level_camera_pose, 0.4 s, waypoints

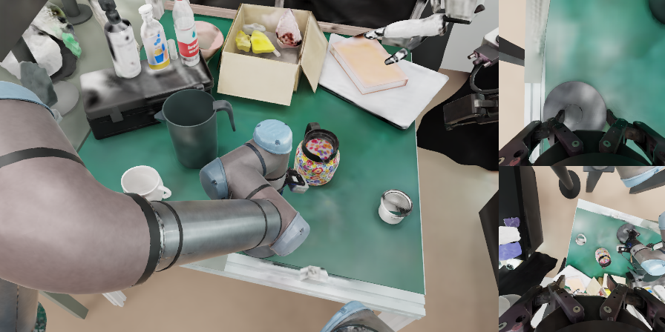R 355 424 389, -1 88 48, -100 1 -3, 87. L 44 853 430, -2 99 -10, 21 10 97, 87. Camera 858, 1 82 58, 100 -1 0
R589606347499588548400501497087 L511713357498599490521510597087

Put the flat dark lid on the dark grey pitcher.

L511713356498599490521511597088
